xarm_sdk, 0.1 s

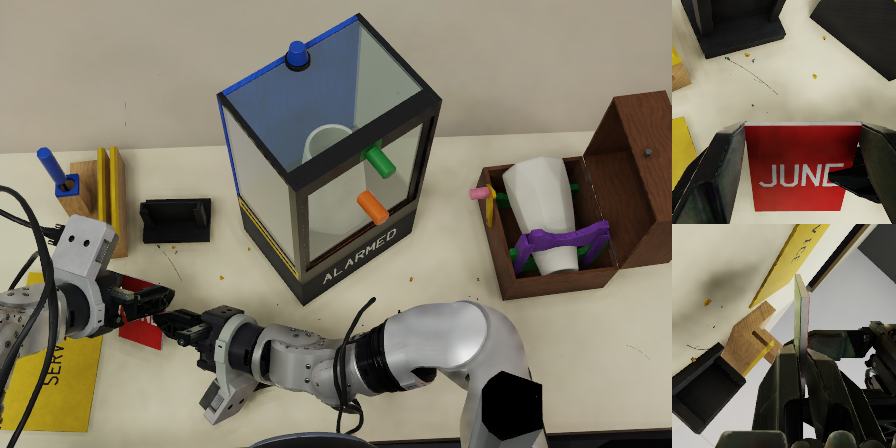R 279 162 67, 42 86 -31, -47 49 73, 4. L 314 182 78, 47 -50 -72, -42 -85 32, 59. Camera -9 2 875, 44 -4 -90, -5 -100 1
right.set_servo_cartesian([279.3, 162.0, 66.9, 112.7, 37.7, 168.4])
right.set_gripper_position(38)
left.set_servo_cartesian([313.9, 181.6, 78.2, 156.4, -37.8, -11.0])
left.set_gripper_position(617)

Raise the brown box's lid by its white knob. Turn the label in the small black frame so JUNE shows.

right.set_servo_cartesian([279.2, 162.3, 67.9, 112.6, 37.7, 168.7])
right.set_gripper_position(313)
left.set_servo_cartesian([314.0, 181.8, 78.1, 156.4, -37.8, -11.0])
left.set_gripper_position(189)
